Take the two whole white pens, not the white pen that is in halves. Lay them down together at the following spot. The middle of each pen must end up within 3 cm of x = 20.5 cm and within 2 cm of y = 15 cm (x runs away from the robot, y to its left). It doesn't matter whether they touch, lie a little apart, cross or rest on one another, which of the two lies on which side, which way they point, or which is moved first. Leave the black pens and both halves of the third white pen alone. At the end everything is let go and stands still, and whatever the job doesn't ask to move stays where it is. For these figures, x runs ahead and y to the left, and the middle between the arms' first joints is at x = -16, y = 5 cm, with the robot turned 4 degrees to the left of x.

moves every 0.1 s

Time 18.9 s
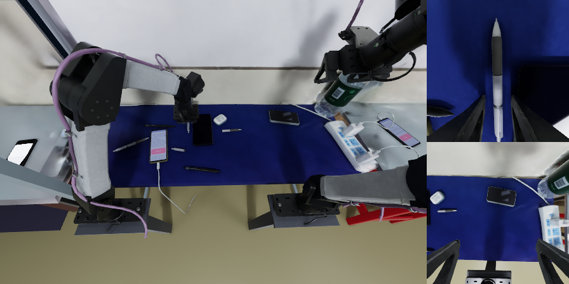C558 R583569344497590544600500507090 L471640364496597523599502511031

L502479502
L502469503
L502460504
L491459497502503499500
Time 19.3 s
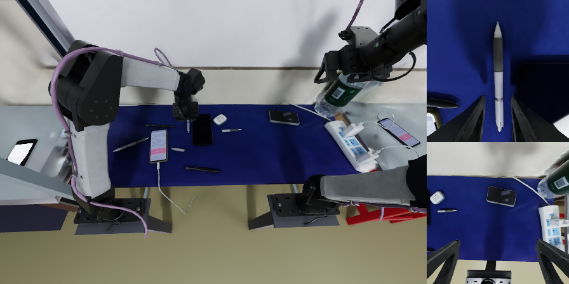C558 R583569344497590544600500507090 L471637363495598521599503511031

L478461489502507499500
L466471481499514500500
L459481476497520501500
L472490483497518501500
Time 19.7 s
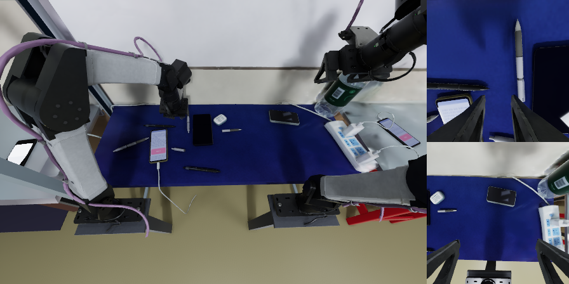C558 R583569344497590544600500507090 L460628358497598520600503500031

L475493483497521501506
L475492482497524501506
L480492485498520500500
L475490486499521500500
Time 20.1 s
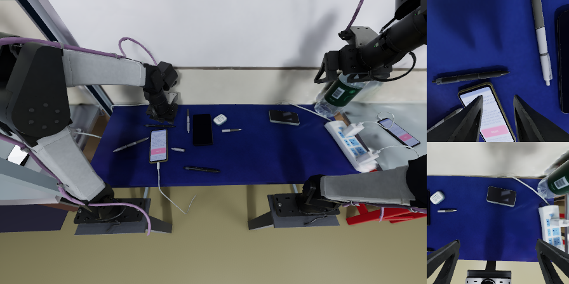C558 R583569344497590544600500507090 L452628353498599515598505482036

L474491484498524500500
L478493485499519500500
L475492484499521500500
L474493482498524500500
